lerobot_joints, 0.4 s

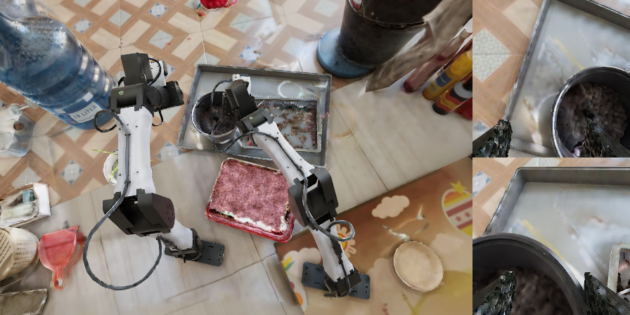R joints 41 138 124 -23 6 27, 512 187 152, 66 44 -61, 31 -90 -31, 49. L joints 19 101 105 -59 10 -6, 433 347 255, 58 2 -82, 30 -94 19, 52. Camera 51 19 891, 32 14 -94, 19 -98 -9
{"right_j1.pos": 40.6, "right_j2.pos": 137.6, "right_j3.pos": 123.5, "right_j4.pos": -23.1, "right_j5.pos": 5.5, "right_j6.pos": 26.7, "right_grip.pos": 52, "left_j1.pos": 18.7, "left_j2.pos": 101.0, "left_j3.pos": 104.7, "left_j4.pos": -59.1, "left_j5.pos": 9.5, "left_j6.pos": -5.8, "left_grip.pos": 55}

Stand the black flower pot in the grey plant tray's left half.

{"right_j1.pos": 40.6, "right_j2.pos": 139.2, "right_j3.pos": 123.9, "right_j4.pos": -29.8, "right_j5.pos": 5.5, "right_j6.pos": 26.5, "right_grip.pos": 53, "left_j1.pos": 18.5, "left_j2.pos": 100.9, "left_j3.pos": 104.0, "left_j4.pos": -58.7, "left_j5.pos": 9.5, "left_j6.pos": -5.7, "left_grip.pos": 54}
